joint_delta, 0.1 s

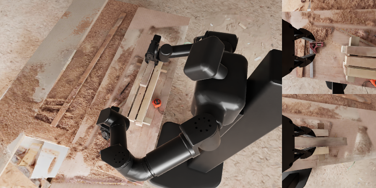R joints 1 -42 16 -106 -110 -25 -90, 357 -425 128, 5 -30 -95, -100 2 -6, 44. L joints -72 41 -101 -100 21 61 -42, 420 200 119, 0 0 -100, -100 -8 0, 58. Camera 145 522 1329, 15 -48 -86, -95 -30 0

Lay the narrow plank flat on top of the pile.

R430451655472470373498456 L500500500500500500500501
